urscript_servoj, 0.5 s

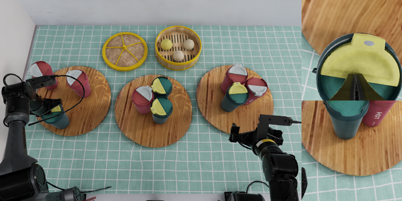R joints -5 46 -41 -1 49 1, 229 -316 223, 67 -10 -74, -9 -99 5, 99. L joints 16 89 -74 1 73 0, 301 400 160, 12 5 -99, 30 -96 -1, 0. Camera 6 1 969, 39 2 -92, 2 -100 -1
servoj([-0.0851, 0.8002, -0.7170, -0.0172, 0.8545, 0.0211]) # right
rq_move(2) # right
servoj([0.2712, 1.5610, -1.2988, 0.0117, 1.2660, -0.0022]) # left
rq_move(255) # left

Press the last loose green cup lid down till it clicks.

rq_move(1) # right
servoj([0.2725, 1.4761, -1.2859, -0.0036, 1.2505, 0.0009]) # left
